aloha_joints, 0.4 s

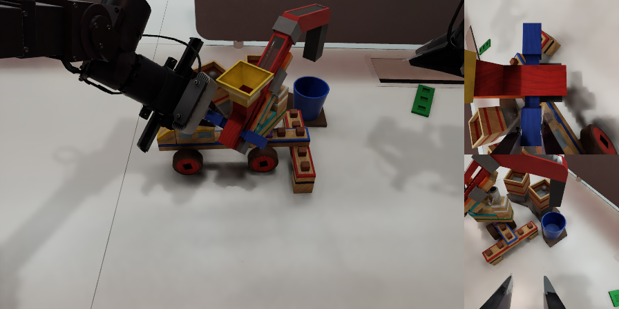R joints -7 89 84 -51 -43 -47, 391 -230 231, 45 64 -62, 81 -58 -2, 26. L joints -18 103 77 -34 42 110, 368 62 134, 11 -76 -64, -62 45 -64, 16. Camera -74 40 533, 68 -2 -74, 0 -100 2
[-0.306, 1.792, 1.341, -0.601, 0.741, 1.921, 0.18, -0.114, 1.559, 1.458, -0.882, -0.756, -0.827, 0.30]

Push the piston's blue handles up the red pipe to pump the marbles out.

[-0.306, 1.791, 1.325, -0.630, 0.734, 1.928, 0.00, -0.114, 1.559, 1.458, -0.882, -0.756, -0.827, 0.31]
